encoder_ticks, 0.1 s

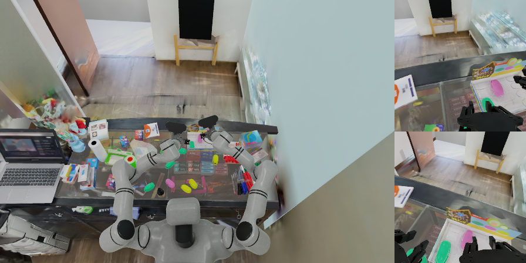R joints 73 79 -117 -72 -123 -69 211, 575 -89 108, 62 18 -76, 37 -93 7, 29. L joints -77 -95 108 81 140 88 -229, 534 36 97, 63 -13 -77, -21 -98 0, 30. Camera -145 -20 1156, 57 -2 -82, 1 -100 3
2881,2950,714,1232,654,1259,4450,29,1171,972,3282,2964,3639,3044,-554,30

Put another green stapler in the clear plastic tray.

2868,2963,708,1192,667,1278,4409,30,1238,1047,3239,3032,3566,3042,-465,30
